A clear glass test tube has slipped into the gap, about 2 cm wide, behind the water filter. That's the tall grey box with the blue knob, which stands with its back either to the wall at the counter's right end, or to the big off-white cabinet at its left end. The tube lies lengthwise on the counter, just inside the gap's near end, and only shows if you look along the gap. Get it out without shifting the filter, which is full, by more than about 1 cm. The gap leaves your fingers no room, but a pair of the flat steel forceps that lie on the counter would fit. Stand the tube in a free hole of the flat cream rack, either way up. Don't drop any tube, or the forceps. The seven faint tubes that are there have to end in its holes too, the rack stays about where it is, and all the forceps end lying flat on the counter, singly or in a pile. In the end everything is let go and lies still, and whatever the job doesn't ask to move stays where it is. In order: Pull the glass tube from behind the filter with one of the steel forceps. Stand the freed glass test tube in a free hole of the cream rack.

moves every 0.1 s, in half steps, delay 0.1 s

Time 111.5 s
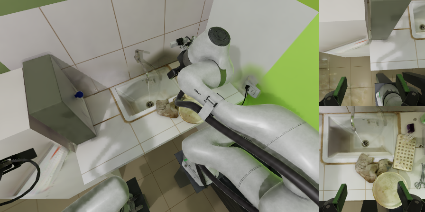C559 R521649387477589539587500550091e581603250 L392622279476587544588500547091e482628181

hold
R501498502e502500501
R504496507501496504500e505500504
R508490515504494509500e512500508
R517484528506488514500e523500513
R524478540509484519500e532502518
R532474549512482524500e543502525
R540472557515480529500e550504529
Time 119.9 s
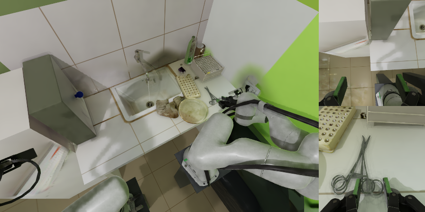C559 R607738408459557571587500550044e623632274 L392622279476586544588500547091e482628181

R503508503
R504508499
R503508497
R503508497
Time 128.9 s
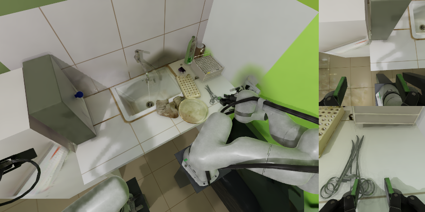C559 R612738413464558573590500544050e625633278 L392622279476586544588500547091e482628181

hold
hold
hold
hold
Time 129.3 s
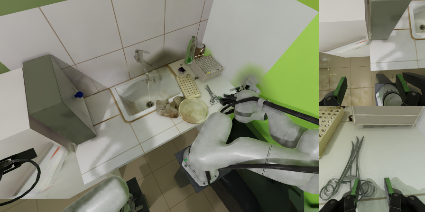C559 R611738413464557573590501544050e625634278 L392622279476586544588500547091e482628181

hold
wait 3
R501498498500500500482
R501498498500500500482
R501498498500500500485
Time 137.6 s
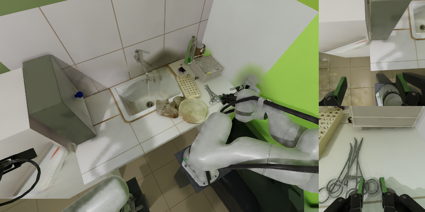C559 R612737415463557574590500544032e625634278 L392622279476586544588500547091e482628181

R498504506
R498506506
R499508504
R501508504
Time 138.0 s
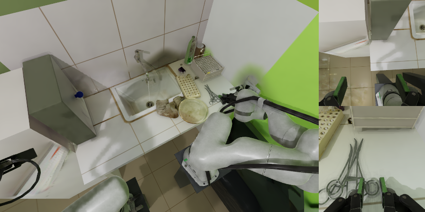C559 R611737415463556574590500544032e626635278 L392622279476586544588500547091e482628181

R501508502
R501510502
R501510502
R501510502
R501510502
R502508501
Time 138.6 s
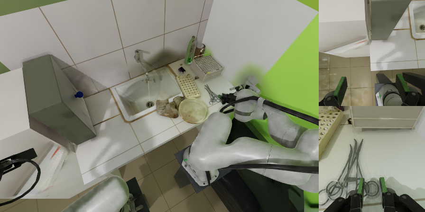C559 R611737415464556574590500544032e626635279 L392622279476586544588500547091e482628181

R502508499
R502506499
R503504497
R503504497
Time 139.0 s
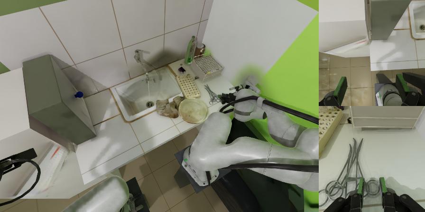C559 R611738416464557574590500544032e626635279 L392622279476586544588500547091e482628181

R501504496
R501504496
R501504496
R501504496
R501504496
R501502496
R501502498
hold
R501504498
R501506498
R501504498
R501504498
R501504498
R501504498
R501504498498500499468
R501504498498500499468
R501504498498500499471
R501504496498500499481
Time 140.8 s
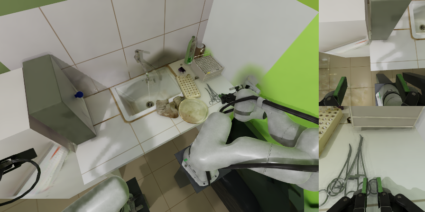C559 R611738416464557574590500544015e626635279 L392622279476586544588500547091e482628181

R501506496498500499491
R501506496
R501506496
R501506496
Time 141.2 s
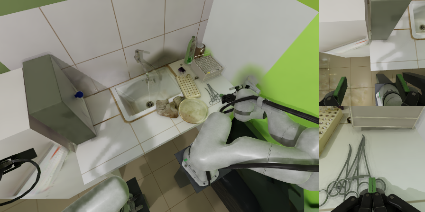C559 R612738416464557574590500544000e626634280 L392622279476586544588500547091e482628181

R501506496
R501506496
R501506496
R501506496
R501498496
R501492496
R501478496
R499464496
R499446496
R497428497
R490430499
R484442498
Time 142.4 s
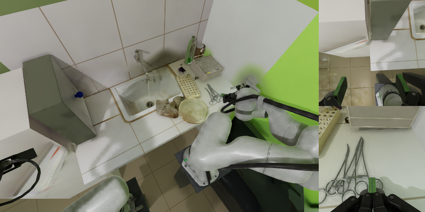C559 R614735416465559573590499544000e625632280 L392622279476586544588500547091e482628181

R482456497
R482464499503498505500
R481464501505498505500
R485468502503498505500
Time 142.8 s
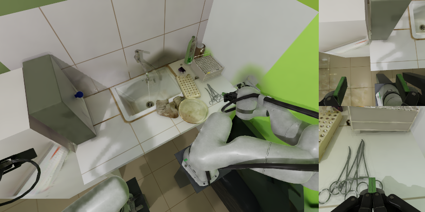C559 R613732415465559573590499544000e624628279 L392622279476586544588500547091e482628181

R492478500
R496490499
hold
hold
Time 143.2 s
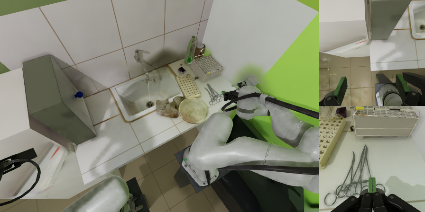C559 R611729415463558573589500545000e623627277 L392622279476586544588500547091e482628181

hold
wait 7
R501516504500502500518
R501530504500502500518
R501542504500502500515
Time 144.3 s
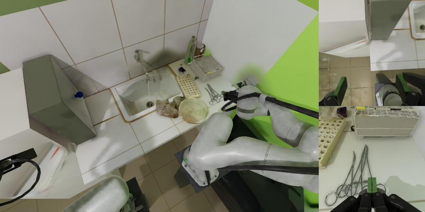C559 R611729415463558573589501545013e623628278 L392622279476586544588500547091e482628181

R504544507502504499506
R505540510
R505532512507504498500
R505528510507502498500
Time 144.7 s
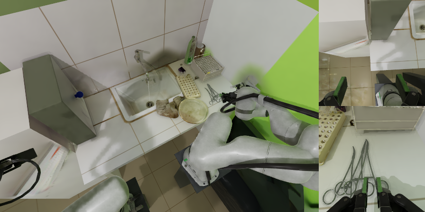C559 R611735415463559572590502544019e624629280 L392622279476586544588500547091e482628181

R505524510507502498500
R507522510507502496500
R505520510505502495500
R505520510505502495500
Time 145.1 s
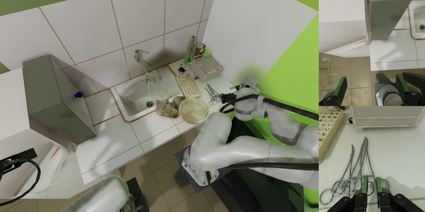C559 R611737415463559572590503544019e625631280 L392622279476586544588500547091e482628181

R505520510505500495500
R506520508505500495500
R506518508505500495500
R504514507507502496500
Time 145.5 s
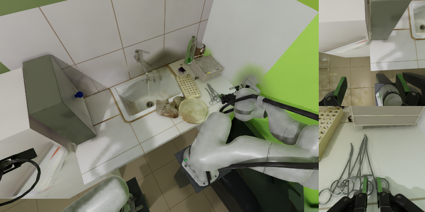C559 R611738415463559572590503544019e626632281 L392622279476586544588500547091e482628181

R504514507505502495500
R505514505505502495500
R503514505505500495500
R503514505505500495500
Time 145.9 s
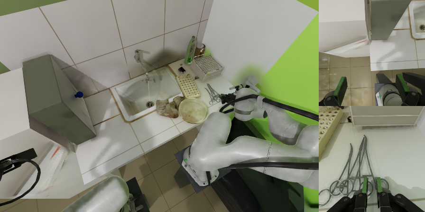C559 R611738415463558572590502544019e626633281 L392622279476586544588500547091e482628181

R503514505505500497500
R501514502
R502514499
R501514496
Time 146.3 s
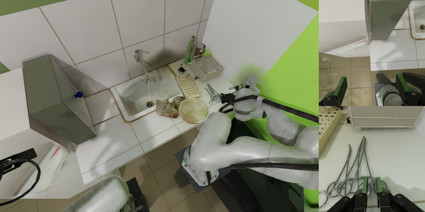C559 R611738417464557574590500544019e626635280 L392622279476586544588500547091e482628181

R502512494
R502512492
R502512492
R500512492
R502512494498500499521
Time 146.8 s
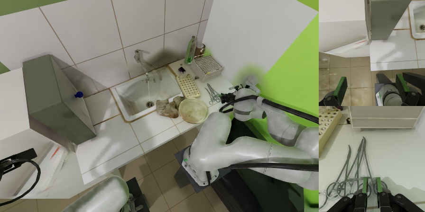C559 R611738417464557574590500544019e627636280 L392622279476586544588500547091e482628181

R504510495498500499521
R505510497498500499518
R507508498499500498509
R505506497
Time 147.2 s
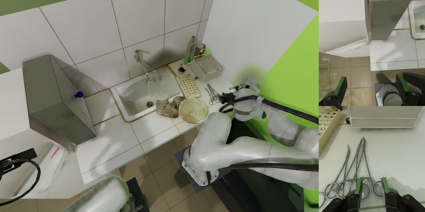C559 R611738417464557574590500543039e627636280 L392622279476586544588500547091e482628181

R505506497
R505506497
R505506497
R505498497
R505490497
R505484497
R503476497
R503476497
R503476497
R503476497
R501476496
R501478496
R497484495
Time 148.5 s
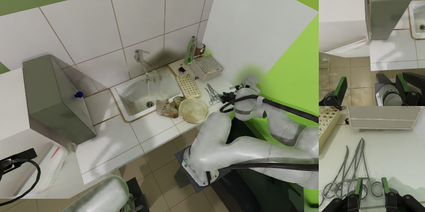C559 R613736417465557574590498544040e626634280 L392622279476586544588500547091e482628181

R494492492
R491496493
R493500496
R496500499
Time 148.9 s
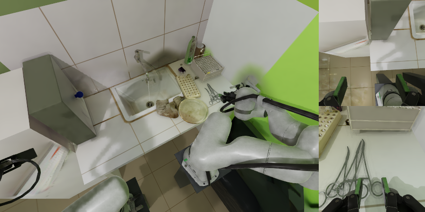C559 R612735416465558574590499544040e625632280 L392622279476586544588500547091e482628181

hold
hold
hold
hold
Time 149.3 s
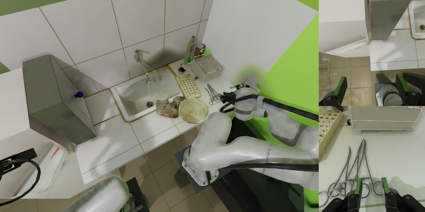C559 R612735416464558574590500544040e625632280 L392622279476586544588500547091e482628181

R501500504
R503500505
R503500503
R503500503
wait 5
R496502515500500500509
R492504527500500500509
R491506539500500500507
